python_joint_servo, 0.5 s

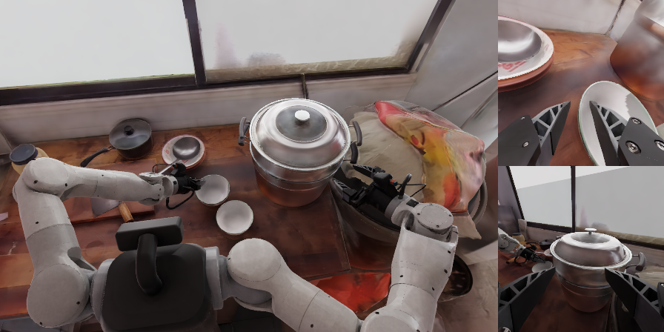R joints -18 46 7 -96 89 -4 66, 257 -508 355, 85 47 -26, 49 -87 2, 80. L joints 165 67 -130 -100 -133 -10 9, 483 -42 69, 48 -59 -64, -54 -78 31, 31. Camera -202 -165 1073, 59 -7 -80, -12 -99 0
right.servo_j([-0.310, 0.810, 0.125, -1.683, 1.548, -0.068, 1.158])
right.gripper.move(0.080)
left.servo_j([2.873, 1.177, -2.267, -1.739, -2.323, -0.174, 0.153])
left.gripper.move(0.031)

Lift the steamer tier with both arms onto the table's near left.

right.servo_j([-0.346, 0.665, 0.111, -1.544, 1.716, 0.147, 1.089])
right.gripper.move(0.070)
left.servo_j([2.709, 1.048, -2.304, -1.912, -2.403, -0.127, 0.187])
left.gripper.move(0.032)
